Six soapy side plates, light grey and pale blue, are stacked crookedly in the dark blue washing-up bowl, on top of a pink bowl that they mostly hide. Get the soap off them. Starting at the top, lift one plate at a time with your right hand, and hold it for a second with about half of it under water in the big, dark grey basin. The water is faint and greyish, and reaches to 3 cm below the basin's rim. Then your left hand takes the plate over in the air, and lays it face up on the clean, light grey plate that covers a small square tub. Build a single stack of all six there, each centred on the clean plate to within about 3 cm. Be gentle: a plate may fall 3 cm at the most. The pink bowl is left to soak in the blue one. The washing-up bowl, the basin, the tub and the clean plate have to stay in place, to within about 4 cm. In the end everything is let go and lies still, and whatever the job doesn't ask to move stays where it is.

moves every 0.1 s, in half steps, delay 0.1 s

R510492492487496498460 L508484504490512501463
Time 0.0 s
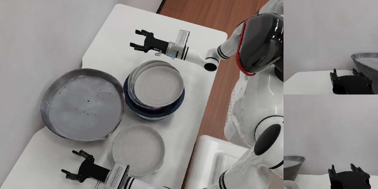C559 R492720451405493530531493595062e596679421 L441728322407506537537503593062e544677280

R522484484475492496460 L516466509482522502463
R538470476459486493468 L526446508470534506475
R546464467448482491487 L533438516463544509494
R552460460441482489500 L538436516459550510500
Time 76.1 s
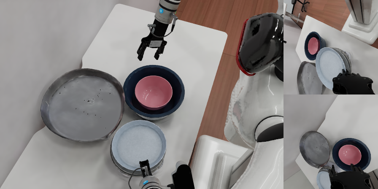C559 R507691401471590468583541539062e569579437 L504719315490581558521559422002e522602247

L498506501
hold
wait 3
L498500501500500500514
L498500501500500500512
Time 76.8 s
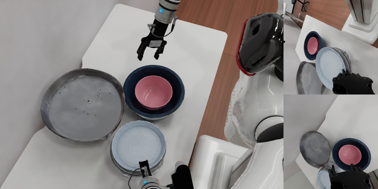C559 R507691401471590468583541539062e569579437 L504720315490581558521559422003e521604247

L500500500500500500509
hold
hold
hold
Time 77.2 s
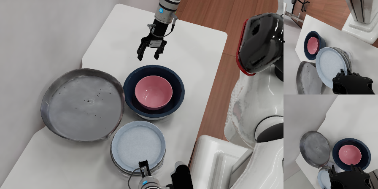C559 R507691401471590468583541539062e569579437 L504720315490581558521559422013e522603247

L501488491
L503478484
L504462471
L508450463
L507444459498502501540
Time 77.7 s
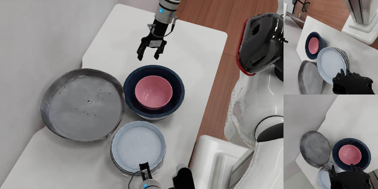C559 R507691401471590468583541539062e569579437 L504715311490580558521559422013e524598247

L507444459498502501540
L505452466501500502536
L505464473501500502517
L504482486500500500507
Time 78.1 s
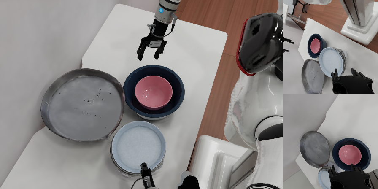C559 R507691401471590468583541539062e569579437 L505705304490581558520559422057e530588247

L502494493
hold
hold
hold
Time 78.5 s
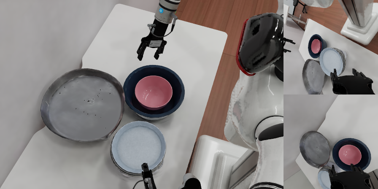C559 R507691401471590468583541539062e569579437 L506703303490580559520559422061e532586247

hold
hold
hold
hold
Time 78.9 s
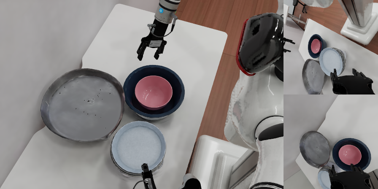C559 R507691401471590468583541539062e569579437 L506703303490581558520559422061e532586247

hold
hold
hold
hold
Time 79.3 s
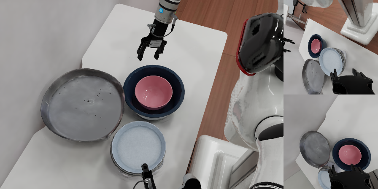C559 R507691401471590468583541539062e569579437 L506703303490581558520559422061e532586247

hold
hold
hold
hold
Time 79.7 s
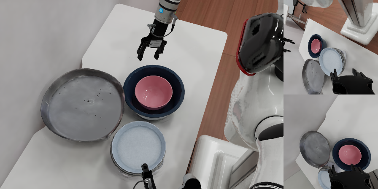C559 R507691401471590468583541539062e569579437 L506703303490581558520559422061e532586247

done
